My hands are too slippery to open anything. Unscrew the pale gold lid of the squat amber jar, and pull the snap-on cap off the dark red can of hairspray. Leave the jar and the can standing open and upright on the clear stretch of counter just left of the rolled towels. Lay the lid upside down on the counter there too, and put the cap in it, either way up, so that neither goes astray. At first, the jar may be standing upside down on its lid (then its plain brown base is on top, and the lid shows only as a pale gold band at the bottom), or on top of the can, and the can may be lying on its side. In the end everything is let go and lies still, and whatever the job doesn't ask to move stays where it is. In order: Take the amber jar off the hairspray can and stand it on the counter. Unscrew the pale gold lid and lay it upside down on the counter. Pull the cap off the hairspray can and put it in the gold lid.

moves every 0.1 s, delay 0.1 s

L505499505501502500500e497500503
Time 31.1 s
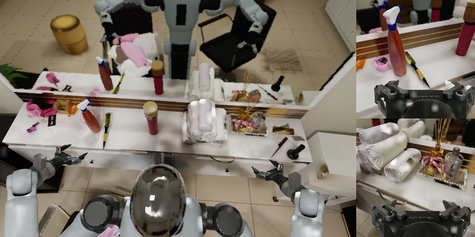C558 R610761340474558577594499533103e598724199 L379756358534556575590502457102e374728215

L518496517503506499500e487498513
L536491532506511497500e476496527
L552487542509516495500e468494540
L566484546510519493500e464490552
L574483546510519492500e464487561
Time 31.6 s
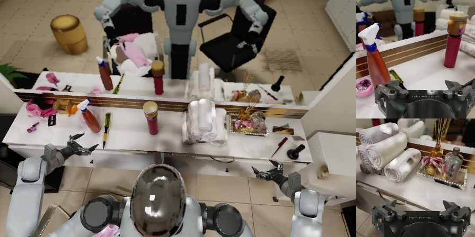C558 R610761340474558577594499533103e598724199 L397751372552545573581503441102e364725228

L579483542509519492500e468484567
L580485535507517491500e474481571
L576487529505515491500e481480569
L567491522503513492500e488480564
L554493517502509494500e494482554
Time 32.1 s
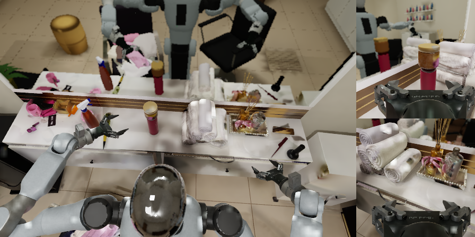C558 R610761340474558577594499533103e598724199 L439742391578525557558501419102e350717261

L539497511501506496500e498486540
L523499506501504497500e500492524
L508501504e500497509
L500501502
hold
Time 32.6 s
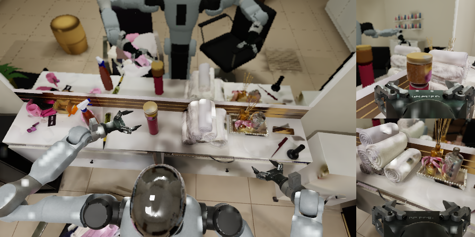C558 R610761340474558577594499533103e598724199 L453741396584519550551500414102e348711278

hold
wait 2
R500500500506487483500 L510501508
R500500500511474465500 L521504515
R499501499512470461500 L526507515500500501500
R498500500513470461500 L524509515
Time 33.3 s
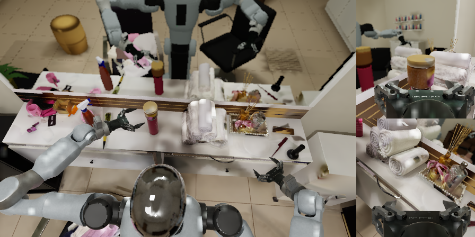C558 R610761340474558577577464553103e598723199 L459741400584518551552500414102e349708285

R499500500513470462500 L525508515
R498499500513470462500 L525508516
R499499501513471461500 L518507512
R498499501513471461500 L511505507
R497498501513470462500 L504504503499499500460
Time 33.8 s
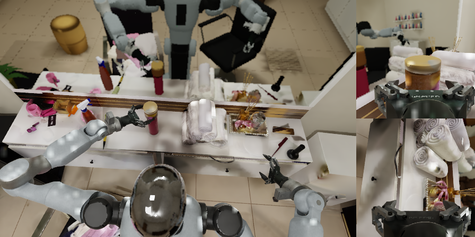C558 R610761340475559577493420560103e598725199 L470744407584519551552501415102e352703299

R498497501514470462500 L501503500499500500460
R497502497511470462500 L501502499499500500460
R494505495512464455500e503454498 L501502499500500500460
R490505495513459450500e501475500 L501502499500500500460
R489504495514456447500e500486500 L501503498499500500460
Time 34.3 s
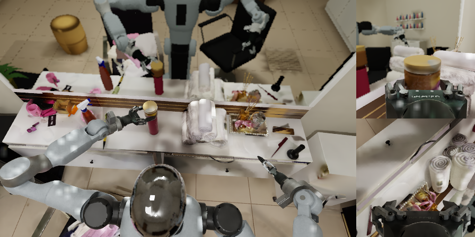C558 R613760342477557579427436525103e599711197 L470744408583519552553500415075e353702301

R488505494515453443500e499493499 L501502498
R488506492515452441500 L501502499
R488502491509464458500 L500496499
R490497491502479478500e498515499 L500490499
R491488498507497498500e486532491 L504484492503499498490
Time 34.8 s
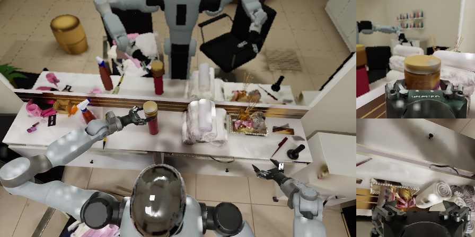C558 R610760340473560576406501466103e597710196 L470744408583520551553499415075e352703299

R487480505517502504500 L509478487507497496490
R483485502517501506500 L512476482508496496490
R482486503517501506500 L513477480507496496490
R483486503517501505500 L513476480507497496490
R482486502517501505500 L513476481507497496490
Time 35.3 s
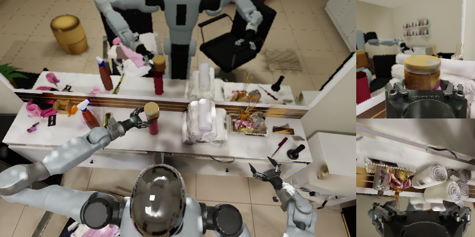C558 R603751342471534590405503468103e588722191 L474737401580511559559505419075e351705294

R483486502517501505500 L512477481507496496490
R483486502517501506500e480519496 L512478480507496496490
R483486503517501506500e482518498 L513479480507497495490
R483486503516501506500 L512479480507497495490
R490492501509501503500 L507487487504498497490
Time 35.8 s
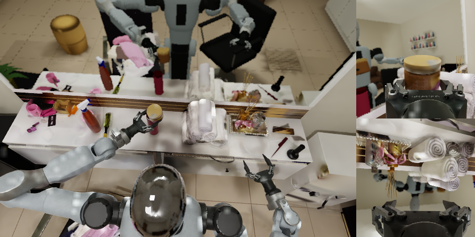C558 R594743343471502596404504471103e577732189 L479727393575499566566511425075e350706290

R496498500503501501500 L504493494
L500496500
L500496501
L500496501
L500495501
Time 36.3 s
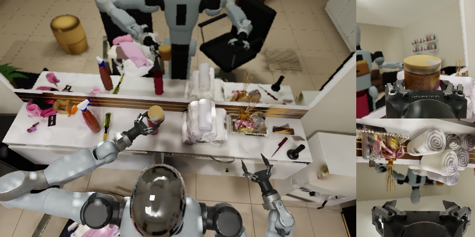C558 R593742343472496596404504472103e575735189 L481726390575497566566511426075e350707290

L500496501
L500497501
L500498500
hold
hold
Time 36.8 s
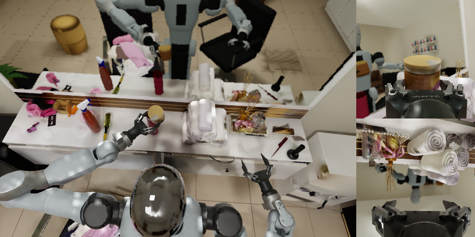C558 R593742343472496596404504472103e574735189 L481725390575496566566511426075e351706293

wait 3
L505516497498501501490e501498507
L517556486493504503490e506495526
L529603466486508504490e513495546
L530624444481510505490e519501556
L523612433482510504490e521507551
L513573447487507502490e516509534
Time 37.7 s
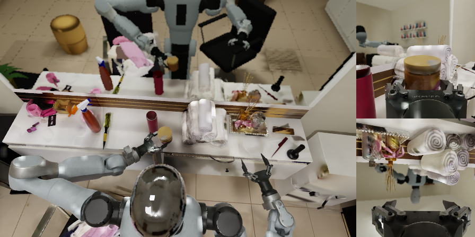C558 R593742343472496596404504472103e574735189 L492763374582510557557500418075e355705307

L504532477494503501490e507505513
L500507495
L500502499
L500502499
L500502499
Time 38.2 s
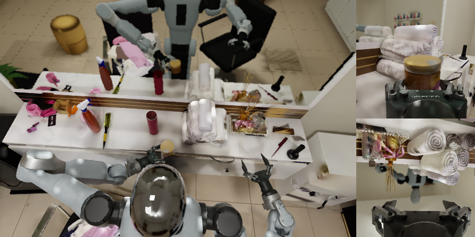C558 R593742343472496596404504472103e574735189 L494776365584515552553494416075e358707315

L500502498
L500502498
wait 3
R499502501e502501501
R494506505500498502500e503506504
R486512509501496504500e506514507
